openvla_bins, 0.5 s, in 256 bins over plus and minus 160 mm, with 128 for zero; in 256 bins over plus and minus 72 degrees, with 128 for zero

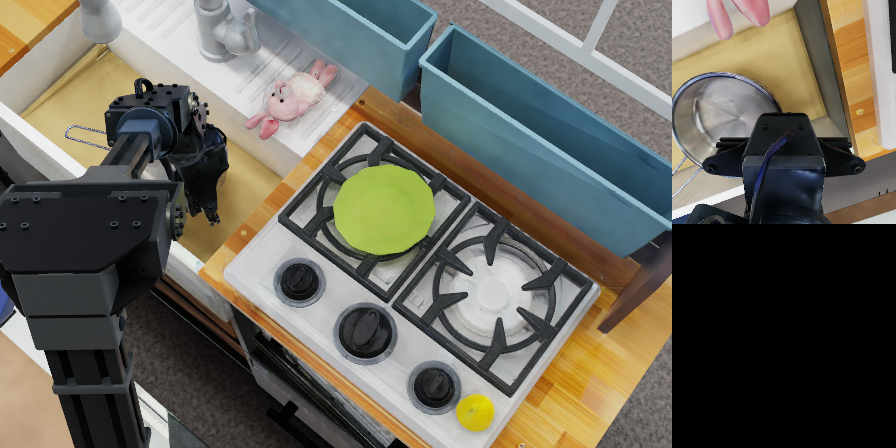R -141 -24 855, 0 47 88, 49 77 -41, 8. Camera 753, 0 -38 -93

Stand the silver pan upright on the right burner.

128 128 129 127 128 128 0
